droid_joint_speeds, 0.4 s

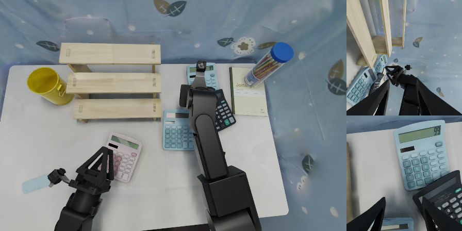R joints -22 -2 11 -78 2 -20 73, 524 -166 92, 47 -10 -88, -16 -99 2, 55. L joints -21 -1 -6 115 91 6 -17, 340 104 186, 92 -39 -3, 5 4 100, 41. Camera 296 -26 663, 26 -10 -96, -9 -99 8

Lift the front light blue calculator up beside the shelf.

[-0.04, -0.02, 0.09, 0.07, -0.06, -0.07, 0.06, 0.46, 0.07, -0.04, -0.06, -0.02, 0.09, -0.04, 0.11, 0.58]
